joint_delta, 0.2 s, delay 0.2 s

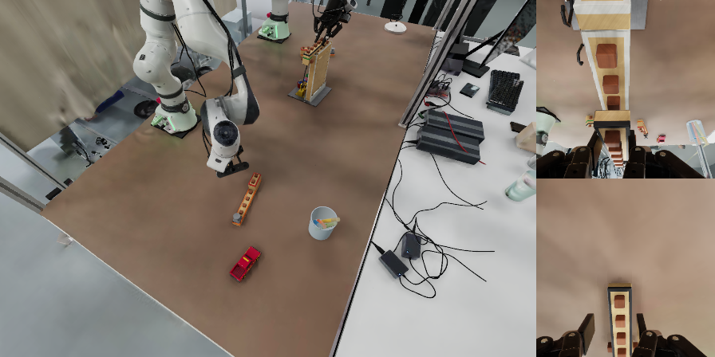R joints 23 24 -46 -132 26 115 -6, 361 -651 63, -38 30 -87, -61 -80 -1, 49. L joints -13 20 -31 -105 -45 141 -93, 489 -19 304, -6 -71 -70, 100 -9 0, 31. Camera 850 -1135 850, -29 50 -82, 87 49 -1

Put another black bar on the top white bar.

R502516513471524542484501 L500503500499499503503469
